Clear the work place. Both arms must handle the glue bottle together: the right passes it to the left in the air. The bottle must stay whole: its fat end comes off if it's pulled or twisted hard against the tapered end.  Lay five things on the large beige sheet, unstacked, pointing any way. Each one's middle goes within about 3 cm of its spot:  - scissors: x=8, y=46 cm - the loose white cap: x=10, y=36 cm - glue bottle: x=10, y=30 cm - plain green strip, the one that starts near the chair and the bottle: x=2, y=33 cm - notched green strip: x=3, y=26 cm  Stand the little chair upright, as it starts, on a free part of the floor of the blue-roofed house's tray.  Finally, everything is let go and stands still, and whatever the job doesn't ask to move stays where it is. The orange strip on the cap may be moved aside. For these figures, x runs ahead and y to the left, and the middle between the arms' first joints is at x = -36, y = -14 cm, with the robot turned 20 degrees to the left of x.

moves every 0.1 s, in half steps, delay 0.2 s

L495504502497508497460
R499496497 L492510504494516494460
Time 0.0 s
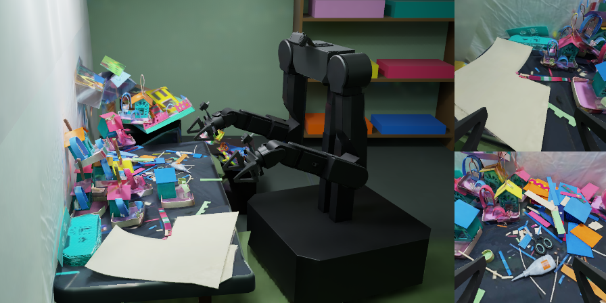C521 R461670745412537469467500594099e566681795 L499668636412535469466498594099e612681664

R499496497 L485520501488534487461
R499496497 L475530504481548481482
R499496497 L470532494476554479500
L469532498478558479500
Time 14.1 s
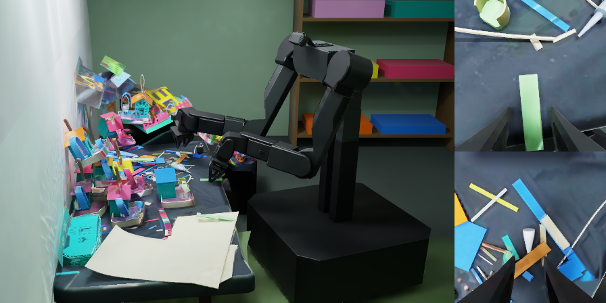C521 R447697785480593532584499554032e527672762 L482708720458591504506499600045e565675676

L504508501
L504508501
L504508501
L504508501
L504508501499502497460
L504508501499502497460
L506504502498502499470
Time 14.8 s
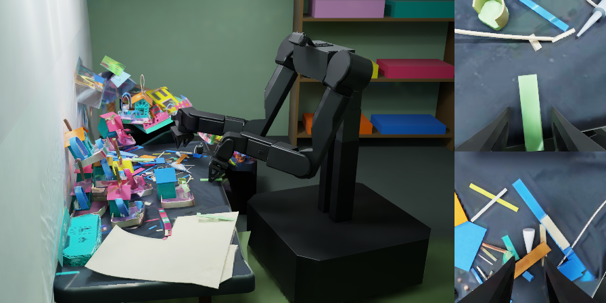C521 R447697785480593532584499554032e527672762 L482708720458591503506499600037e565675675

L508504507501502498481
L506502506501502498481
L505502504501500498481
L505502504
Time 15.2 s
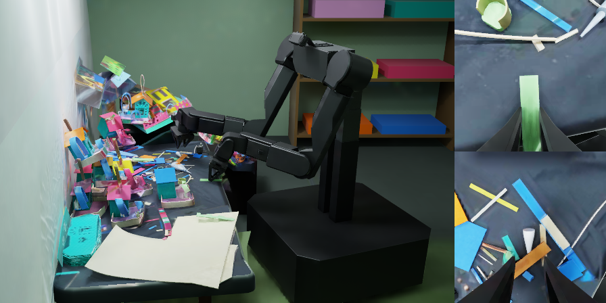C521 R447697785480593532584499554032e527672762 L482708719458591503507500600019e565674674

L507502505
L507502505
L503500503
L503500503
L503500503
L503500503
L503500503
R493514508500502500500 L502484501
R488528515500506500500 L501466496
R486546521499506497500 L497446471501498504490
R486554529 L494434445501494509490
R492544533 L490444397500488513490e502486411
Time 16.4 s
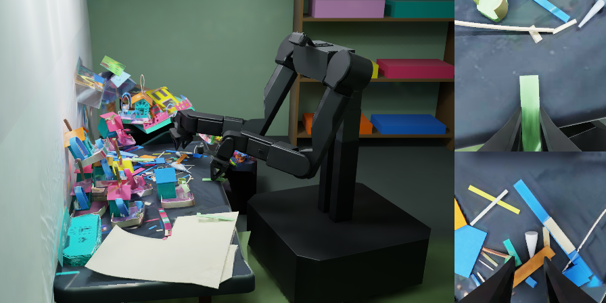C521 R445700785480593532585501552032e526671762 L484706719463593503507499600019e565674672

R497528533 L486454366500484513490e512482394
R496514522 L490466342496486511490
R498506518 L496472354501486509490
R498504518 L498474355500484511490
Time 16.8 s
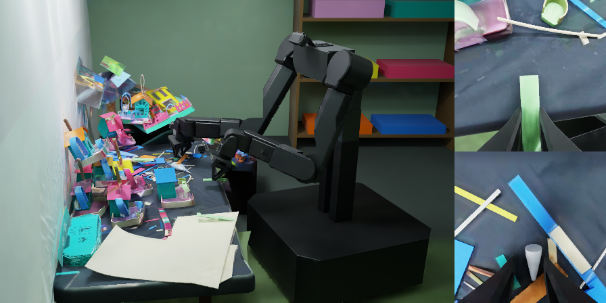C521 R444708787481593532586500552032e525671763 L485700700461592501500499600019e567672658

R500504519 L499476353501484509490
R500504519500502500468 L501478352501484509490
R500504519500502500468 L502478350499482510490
R500504517501502498482e496502524 L503480353499482508490
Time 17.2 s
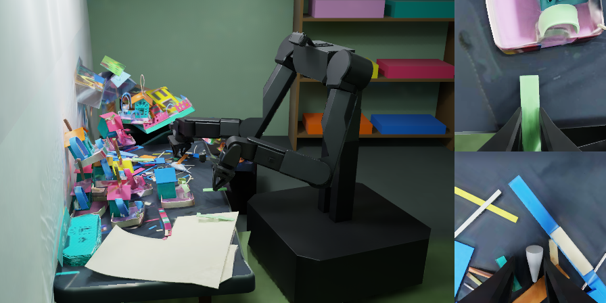C521 R443708787481593532586500551025e525670763 L486698672458591498491498600019e576669642

R501498515503502499487e498502525 L505484353500484506490
R501498515503500499487 L507486350501484504490e537460432
R503500510502500501487 L509490342499482504490e533458435
R504502508 L505490341496482505490
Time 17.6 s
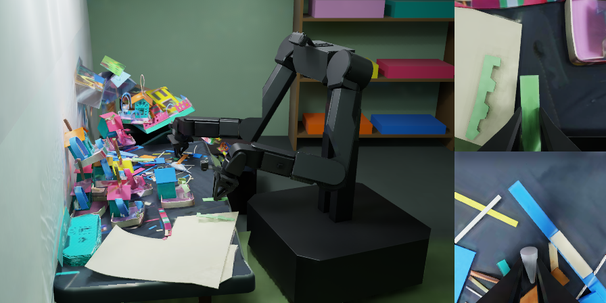C521 R442707788481593531586501551014e524670765 L488696645455589496482495598019e584664629

R504502508 L498486351498482506490
R504500508 L497506382498484506490
R504500508 L499524406499486504490
R503500510 L501532449500492500490
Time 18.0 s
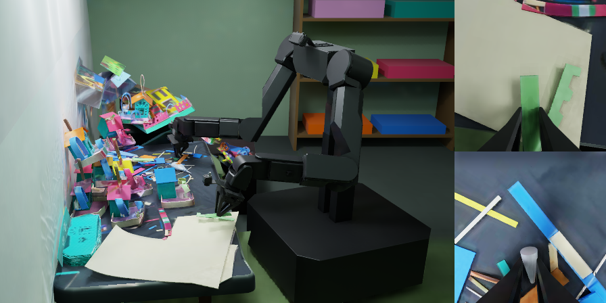C521 R443708788481593531586500551014e524670766 L490697618454588492473495596019e590658620

R501500509 L498528470
R502500507 L493508485
R502500505 L493496491
L491488495
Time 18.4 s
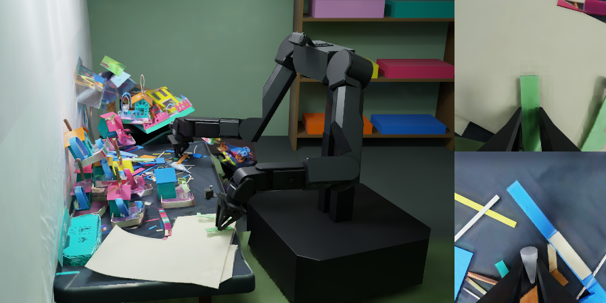C521 R443708789481593532586500551014e524671766 L491703609455589489469495595019e590657619

L491488497
L489488496
L489488496
L491490497
L492492497
L497496497
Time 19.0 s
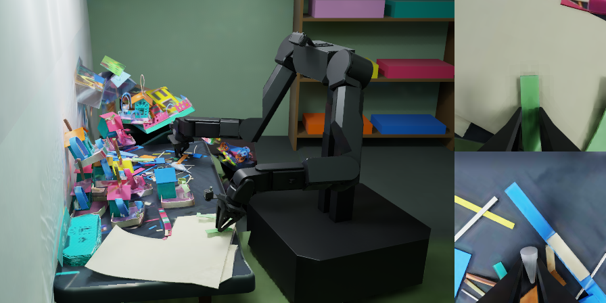C521 R443708789481593532586500551014e525671766 L490703609454588489468496595019e590656618

L499496497
hold
hold
hold
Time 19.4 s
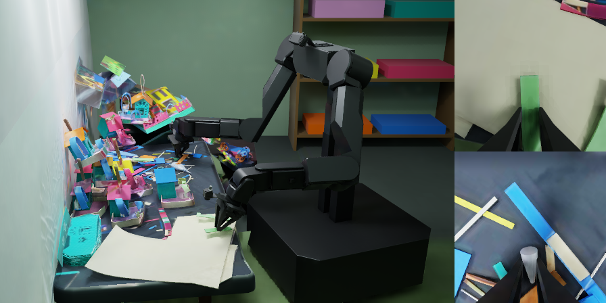C521 R443708789481593532586500551014e525671767 L490703608454588489468495595019e590656618

R495492509500498500490 L500500500500500500515
R490484516501496503490 L500500500500500500515
R490460511501484515490 L504480508501502503513
R493440495497472527490 L506462513
R504442476484464533490 L504444542502516511533
R508450458472458530490 L503438569503528520533
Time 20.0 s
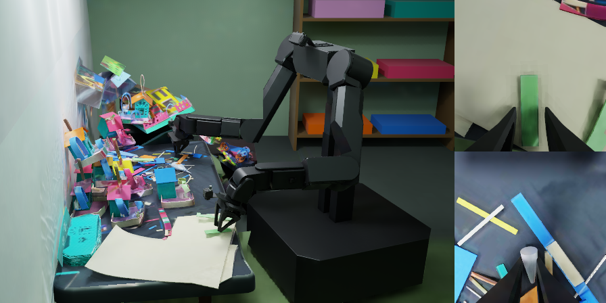C521 R442704791474592529581504558014e527672769 L490701609454588490468494595032e590656618

R517458445465456526490 L501454606505542529519
R520466433458456521490 L496474638508554537500
R527470423459456515490e541514529 L497484645509558535500
R533472412458454511490e534510531 L495488645509558535500
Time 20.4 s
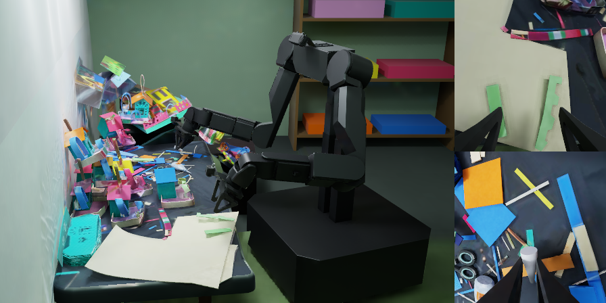C521 R444697779453588494554534577014e539678774 L486688625437577506493487599064e594656618

R536472398461450508490 L494488644511558536500
R538470382458452504490 L495494647511558534500
R540470363456450499490e501500504 L488494647511558534500e456520529
R547476349455448495490e495498502 L480490639509556535500e436518532
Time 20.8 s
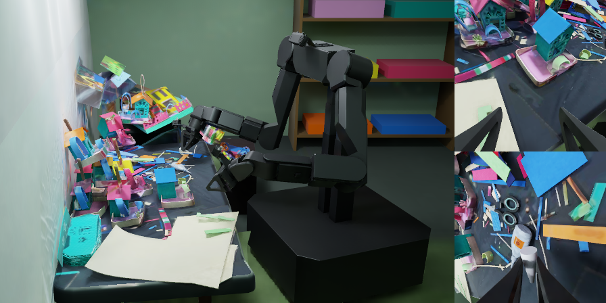C521 R452692760459576450524562574014e546680778 L484681653426554541540486590064e594658619

R553486355466446494490 L475484625510548531500
R546486365465448492490 L481492614508544526500
R546484357463444491490e450484521 L486502580504530518500
R541488366467442492490e433476515 L490508552502518507500
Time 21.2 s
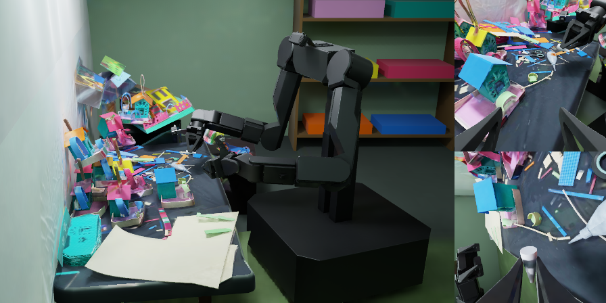C521 R462685731485554417500584554014e544680779 L481676681438530573575496566064e584660624

R532490386474448495490 L498510523497508501500
R527490393477454492490 L499510510
R522494421484468492490e439472493 L501508509
R511504451495480496490e451476500 L501508509
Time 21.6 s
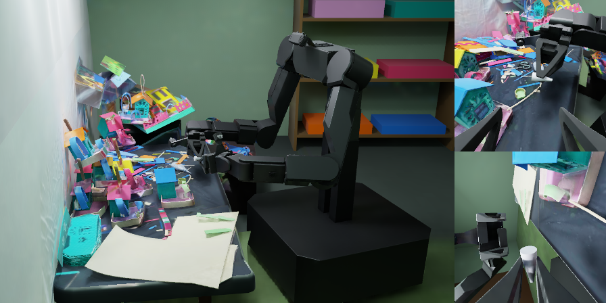C521 R472681706522531407487595528014e535676781 L479675690445524580582500557064e577660627

R498508487500490500490 L501508509
R491504497 L501508509
R491496495 L502506507
R494494494 L503504503
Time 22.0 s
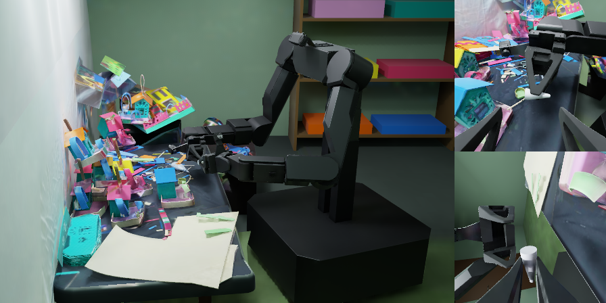C521 R475681698535525410486597521014e527673780 L479676690445525580582500557064e577660627

R494494494 L502504501
R495494496
R499498497
hold
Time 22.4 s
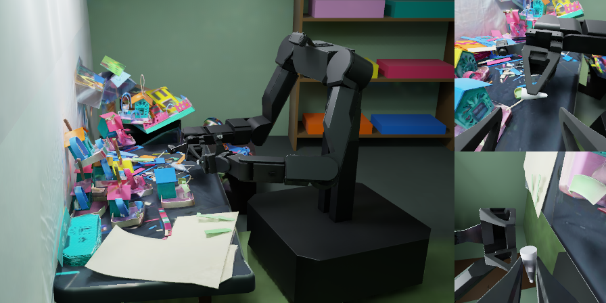C521 R474680697535525410485597521014e527672780 L479676690445525580582500557064e576660627

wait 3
L495506515
L488510528
L480510544
L474512548
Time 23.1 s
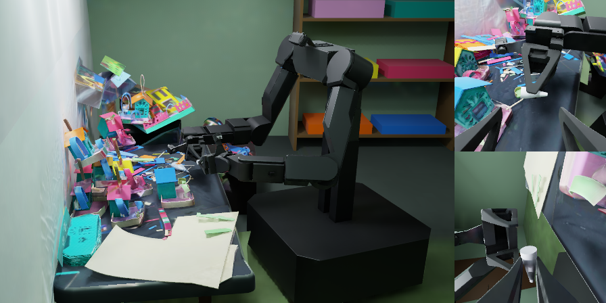C521 R474680697535525410485597521014e526672780 L479677692445526579582501557064e576661628

L475508534
L479498518
L484496503
L489496500
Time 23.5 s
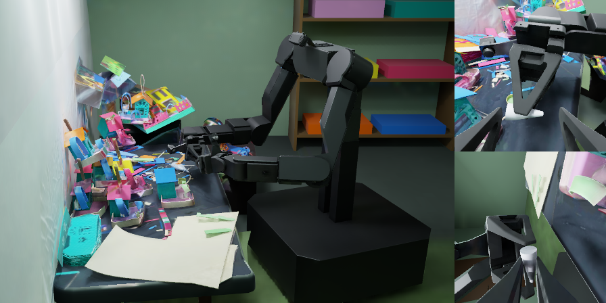C521 R474680697535525410485597521014e526672780 L476680700446526580583499556064e571663634

L493496502
L494494500
L494492498501500503460
L494492498501500503460
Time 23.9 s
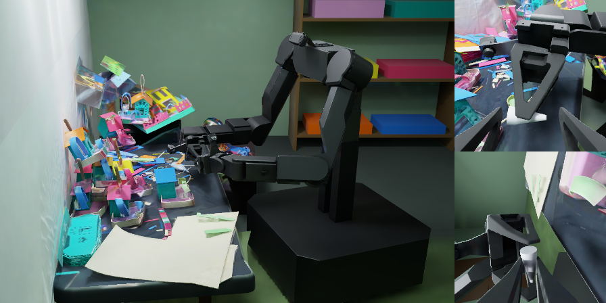C521 R474680697535525410485597521014e526672780 L475681701446526580582499557064e570663634

L494494498499500502469
L497494501499500502480
L499494502499500502480
L499494502501500503480
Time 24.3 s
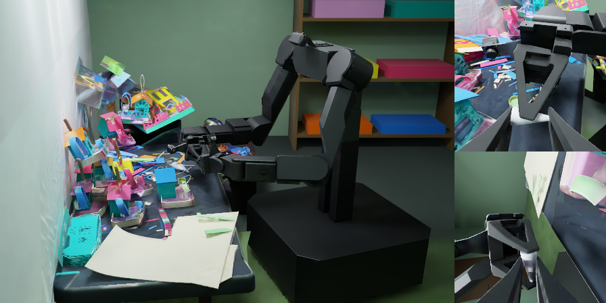C521 R474680697536525410485597521014e526672780 L474681700445525580582500557039e570663634

hold
hold
hold
hold
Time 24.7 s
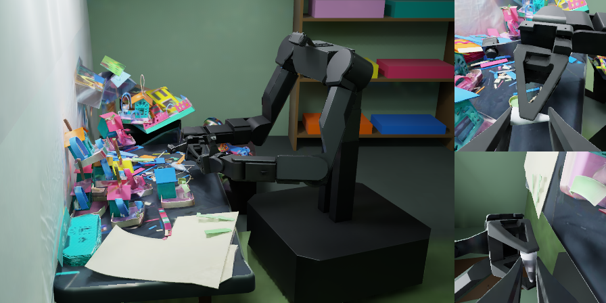C521 R474680697535525410485597521014e526672780 L474681700445525579582500557039e570663634

R500500500501502498518
R500500500501502498518
R500500500500500500515
hold
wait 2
